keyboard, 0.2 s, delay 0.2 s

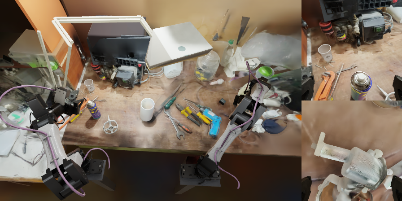R 591 911 543, 12 99 3, 89 -10 -45, 89. L -384 710 478, 33 40 86, 93 2 -36, 89. Camera 986, 1 84 55, 100 -1 0

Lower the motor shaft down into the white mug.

R> f2 x4
